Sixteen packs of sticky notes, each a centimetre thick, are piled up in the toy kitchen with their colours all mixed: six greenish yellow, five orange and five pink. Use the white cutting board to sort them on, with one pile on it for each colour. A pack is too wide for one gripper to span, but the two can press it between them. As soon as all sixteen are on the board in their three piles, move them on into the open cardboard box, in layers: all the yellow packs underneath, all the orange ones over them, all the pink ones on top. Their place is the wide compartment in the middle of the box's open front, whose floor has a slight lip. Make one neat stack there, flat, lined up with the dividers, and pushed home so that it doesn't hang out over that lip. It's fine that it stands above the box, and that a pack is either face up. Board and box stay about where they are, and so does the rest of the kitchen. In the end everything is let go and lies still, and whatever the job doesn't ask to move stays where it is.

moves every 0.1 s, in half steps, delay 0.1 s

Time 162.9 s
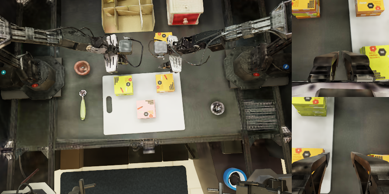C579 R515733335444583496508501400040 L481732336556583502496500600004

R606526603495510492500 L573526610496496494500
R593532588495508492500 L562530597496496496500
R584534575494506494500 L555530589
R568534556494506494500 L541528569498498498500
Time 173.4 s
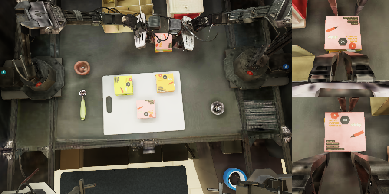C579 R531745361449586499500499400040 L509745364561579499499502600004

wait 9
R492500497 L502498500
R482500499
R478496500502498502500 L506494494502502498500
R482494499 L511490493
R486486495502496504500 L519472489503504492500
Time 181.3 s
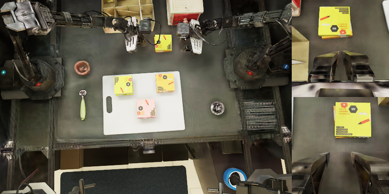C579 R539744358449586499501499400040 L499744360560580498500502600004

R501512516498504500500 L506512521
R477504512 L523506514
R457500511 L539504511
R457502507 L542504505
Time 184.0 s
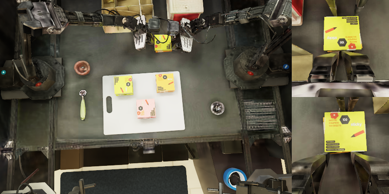C579 R530748361450586500498498400040 L508747364560580499500502600004

R482472495502496506500 L525450486503502490500
R476460500503498508500 L525444488505502490500
R472450494503498508500 L516438481503502492500
R467438491505498510500 L504434474500502494500
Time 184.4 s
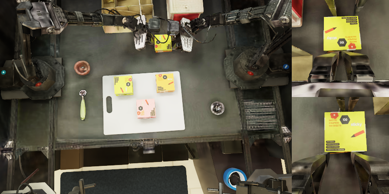C579 R529746361450587499498498400040 L508745363560580499501501600004

R452428468505496512500 L488428453500500494500
R436420453505494512500 L473426438500498496500
R416422425505492514500 L453430410502498498500
R405428408505490514500 L438436395502498500500
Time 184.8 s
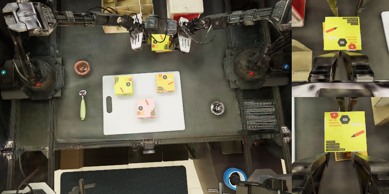C579 R523738354448586499497497400040 L502736357559581500498502600004

R392434389505490516500 L427446382502498500500
R383436384505490518500 L420456375502498500500
R379450382504490520500 L416474377502498500500
R379458384504490522500 L413488379502500500500
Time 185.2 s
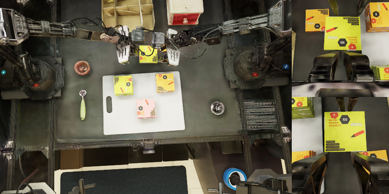C579 R508732334446584498500497400040 L487730337556583501494503600004

R384464392504492522500 L419496387502500502500
R392464401502492520500 L424498398504500502500
R404462418502494520500 L435500415504502502500
R413460433500494520500 L445498429504502502500
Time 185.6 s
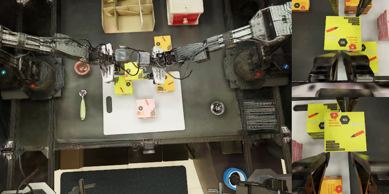C579 R493732316442581497503498400040 L472730318553585503491503600004

R428460450501496518500 L460502449
R437462463501498516500 L469502461
R450466478499498514500 L482506478
R457466487499498514500 L489510487
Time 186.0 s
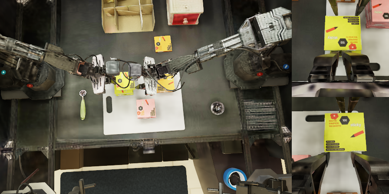C579 R486732308440580496505499400040 L465730309552586503491502600004

R466472495499498514500 L496512498
R474476502499500512500 L500514500502500500500
R476474502499500512500 L504510500
R478472504499500512500 L506508502
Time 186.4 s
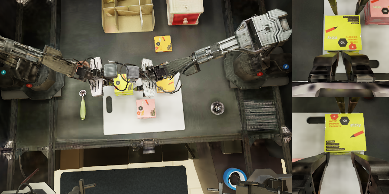C579 R485733308440580496506499400040 L464731309551586504491501600004

R478470504499500512500 L508504503
R476468502499500512500 L506504504
R476468504497500512500 L506504502
R478466504497500512500 L506504502
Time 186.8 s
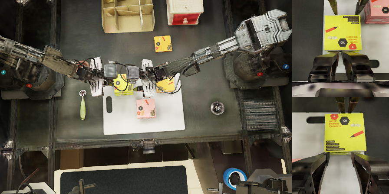C579 R485733307440580496505499400040 L464732309551586504491501600004

R478468504499500512500 L506504502
R478468504499500512500 L508504505
R478468502499500512500 L508504505
R477468506499500512500 L506504504
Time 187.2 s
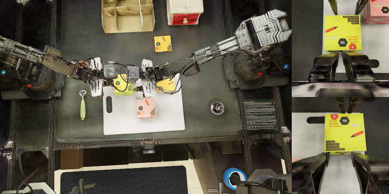C579 R485733307440580496505499400040 L464732309551586504491501600004

R478470502499500510500 L508502505
R478468504497500512500 L506504504
R478468504497500510500 L508502505
R478468504499500512500 L507502507
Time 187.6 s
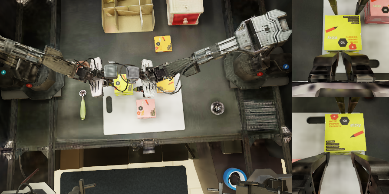C579 R485733307440580496505499400040 L464732308551586504491501600004

R478466502499498512500 L508504505
R477468506499500512500 L507502507
R479470506499500510500 L506502506
R478468504499500512500 L507502507
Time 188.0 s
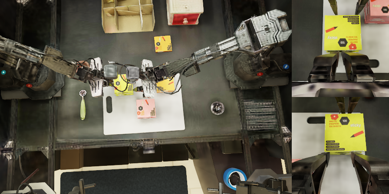C579 R485733307440580496505499400040 L464732308551586504491501600004

R478466504499500512500 L506504506
R480470504499500510500 L506504504
R478466504499500512500 L506502504
R480470504497500510500 L507502507
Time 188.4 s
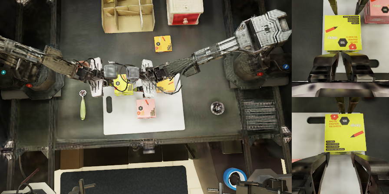C579 R485733307440580496505500400040 L464732308551586504491501600004

R477468506499500510500 L507502507
R478468504499500512500 L508502505
R475466506499500512500 L507502507
R477470506499500510500 L507502507
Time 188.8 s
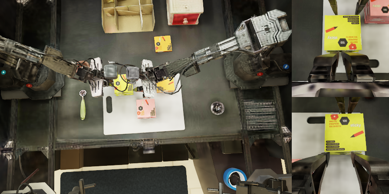C579 R485733307440580496505500400040 L464732308551586504491501600004

R478468504497500512500 L507502507
R479478506499500510500 L506510504
R481488507499500510500 L504518506
R481490507499500510500 L504522506
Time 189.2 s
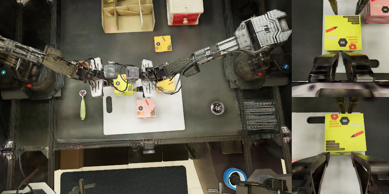C579 R485734307440580497505500400040 L464733308551586504491501600004

R479490506497500510500 L504520506
R481484507497500510500 L506514504
R483482507499500510500 L504512506
R490486505499498508500 L500514506500502500500
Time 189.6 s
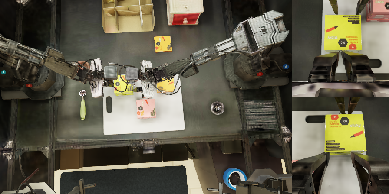C579 R485736307440580497505499400040 L464735309551586504491501600004

R496492504500498504500 L492518505500502504500
R506486504500500506500 L483516507
R512478505500500506500 L475516508
R521474508 L469506508
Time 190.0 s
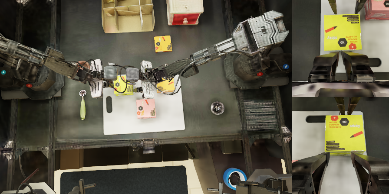C579 R485736307439579496506499400040 L463736308551586503493501600004

R526468506 L465500507504498504500
R523466510 L481486509
R519460512 L499476508502500500500
R534464531500500500500 L520478530
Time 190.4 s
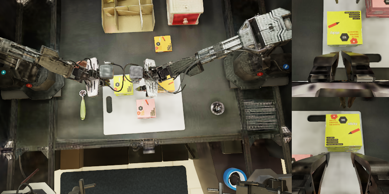C579 R488732308438579496506499400040 L460732309551586503493500600004

R546468554500502496500 L536478549500498496500
R568480584500504494500 L552492580500492494500
R584490605501506492500 L563500593499494492500
R601502620499506488500 L574504608499492492500
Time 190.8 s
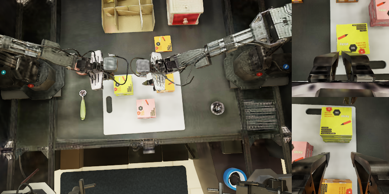C579 R498729317442581496509501400040 L468729319555584503495500600004

R608502627499506488500 L579506617499490490500
R614514627497506486500 L583514621497490490500
R617524624495506486500 L583522621497490490500
R611538615495506488500 L575538614495490490500
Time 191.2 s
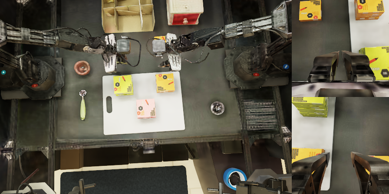C579 R514730335448585495511502401040 L481730335559580504495499600004

R606548607495508488500 L572546608495490490500
R595558590495508488500 L561556593493488491500
R586564577495508488500 L554558583493488493500
R569564560497506490500 L541556565494490494500
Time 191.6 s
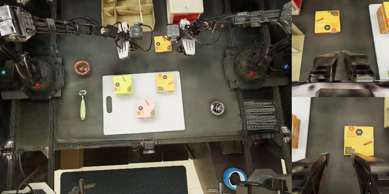C579 R531737353453588495511500401040 L493737352564577504494500600004

R558562547497506492500 L532554553494494496500
R544550530496506494500 L519544538494494496500
R532542521496506496500 L510536527496494498500
R519528514496506498500 L505522516496494500500
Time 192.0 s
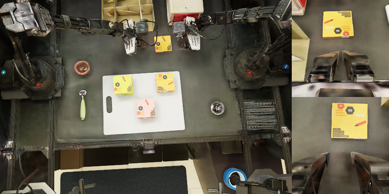C579 R538746361456590494511499401040 L500746360567574504492501600004

R505516510 L503516508
R483508507 L521510510
R464508503 L537510509
R460506503 L540508507
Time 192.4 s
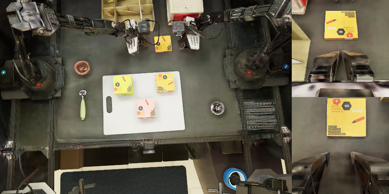C579 R536748362456590494509498400040 L503748362566575505490502599004

R466508497502500500500 L534510503
R478506500 L524508498
R484506499 L518504499500500498500
R492504499 L510502499
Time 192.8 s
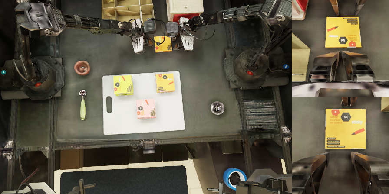C579 R531749361456590495509499400040 L508749363566575505490502599004

R496502502 L504502500
L500502496
hold
L498502496
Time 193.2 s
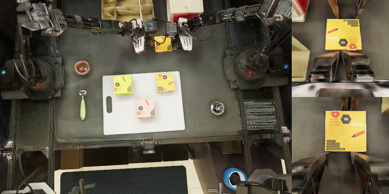C579 R530750361456590495509499400040 L508749363567574506490502599004

L498502498
L500502496
L500504498
hold
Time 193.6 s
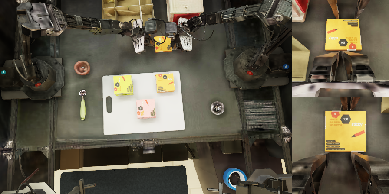C579 R530750361456590495509499400040 L508749363567574506490502599004

hold
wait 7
R490500499 L502498500
R480500496
R476496496500498502500 L506494496
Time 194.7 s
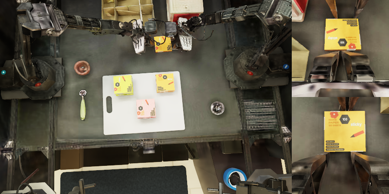C579 R530750362457590495507498400040 L508749362567574505490502600004

R477492492 L511490493500502498500
R481486486502494506500 L517472491502502494500
R485482483502494506500 L523456490503502490500
R479462482503494508500 L523446488503502492500
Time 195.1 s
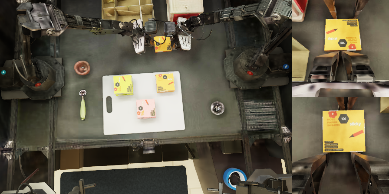C579 R530750362457590495508498400040 L508749362567574505490502600004

R475448484503496510500 L521434484503502492500
R481430460503496508500 L517418463502504494500
R489422439501496508500 L513410443502504496500
R489416409503494510500 L515406413504506496500
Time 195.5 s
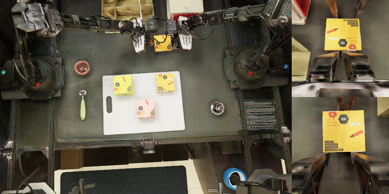C579 R530743359456590496505498400040 L508742360566575505488503599004

R491420391503494512500 L517408393506506496500
R492442373503492512500 L518430375506508496500
R491458367503494514500 L520448369506508496500
R490474369503494516500 L522462371504508496500
